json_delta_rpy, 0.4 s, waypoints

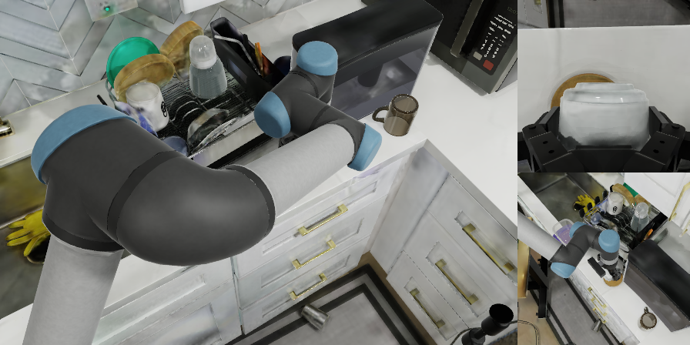R 663 -281 299, 0 -1 -100, -56 83 -1, 79. Camera 25 -220 1144, 56 5 -83, 8 -100 0

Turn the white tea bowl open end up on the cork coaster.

{"arm": {"position": {"x": 1.8, "y": -4.3, "z": 11.0}, "rotation": {"roll": 24.1, "pitch": -34.3, "yaw": -13.0}, "grip": 0.46}}
